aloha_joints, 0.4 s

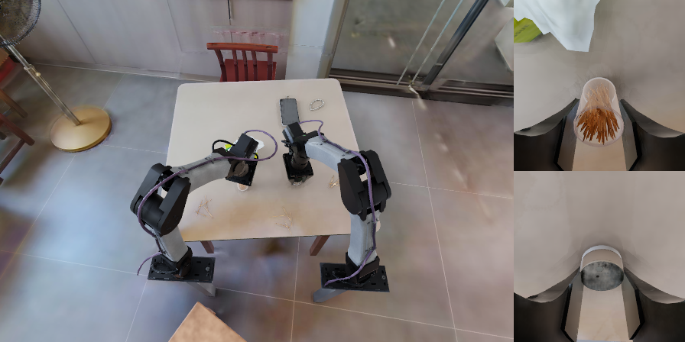R joints 27 116 82 -46 3 13, 341 -105 17, 18 4 -98, 24 -97 1, 39. L joints -31 98 61 -28 -7 -15, 316 102 42, 43 -11 -90, -26 -97 0, 41. Camera -163 19 920, 51 3 -86, 5 -100 -1
[-0.547, 1.712, 1.068, -0.485, -0.130, -0.261, 0.47, 0.477, 2.027, 1.438, -0.800, 0.050, 0.232, 0.45]

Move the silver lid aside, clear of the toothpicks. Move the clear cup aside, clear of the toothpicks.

[-0.550, 1.681, 1.162, -0.614, -0.132, -0.265, 0.00, 0.466, 1.997, 1.509, -0.899, 0.041, 0.223, 0.00]
